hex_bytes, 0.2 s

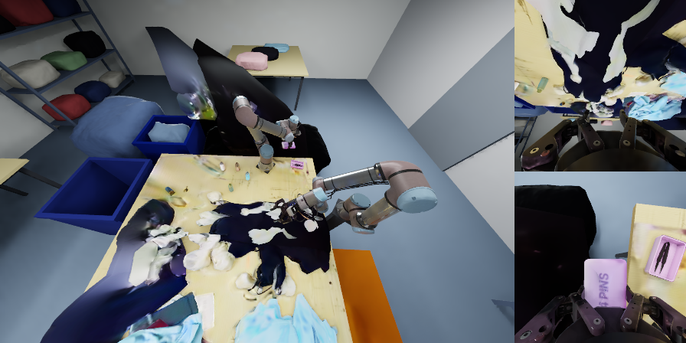R 312 1060 1068, 0 100 0, 6 0 -100, 80. L 96 881 292, -83 52 -21, 24 0 -97, 66. Camera 1152, 0 82 57, 100 0 0

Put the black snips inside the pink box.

8008008008008008004338027F98028008008003E5
